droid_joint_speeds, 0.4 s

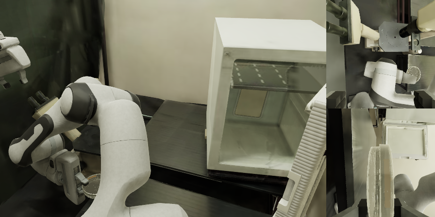R joints 29 46 36 -106 -22 48 144, 205 1 185, -26 -96 3, 7 1 100, 23. L joints -2 -46 13 -137 -11 90 52, 302 301 482, 0 -35 -94, 0 -94 35, 78. Camera -312 -458 847, 82 29 -49, 33 -94 0

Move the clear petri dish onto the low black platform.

[0.01, 0.03, -0.03, -0.01, -0.01, 0.04, 0.01, 0.77, 0.00, 0.00, 0.00, 0.00, 0.00, 0.00, 0.00, 0.00]
